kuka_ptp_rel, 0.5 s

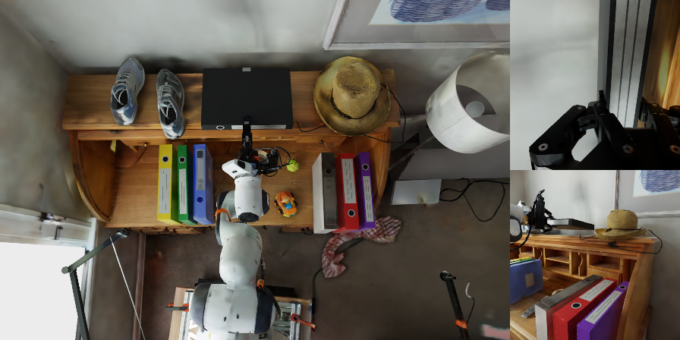R joints 13 8 -15 -131 -14 224 -79, 713 34 671, 99 12 -11, -11 -1 -99, 39. Camera 261 -41 1794, 24 3 -97, 10 -99 0

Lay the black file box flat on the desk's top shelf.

PTP_REL {A1 -0.47, A2 0.13, A3 0.45, A4 0.02, A5 0.00, A6 0.02, A7 -0.06}
GRIP(0.1)
